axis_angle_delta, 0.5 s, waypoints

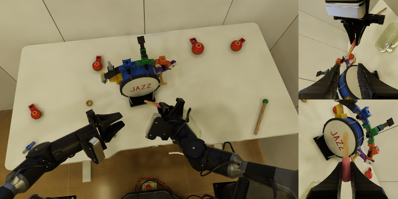R 275 -75 206, 82 30 -48, 56 -37 74, 12. L 224 63 247, 46 -87 -17, -47 -8 -88, 29. Camera -7 -15 868, 43 -3 -90, -7 -100 -1

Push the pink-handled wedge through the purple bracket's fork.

right position: -1.6 3.3 2.8; rotation: -0.39 -0.35 0.85 22.0; gripper: 0.0
left position: 0.3 0.1 0.7; rotation: -0.85 -0.29 0.43 1.0; gripper: 2.9
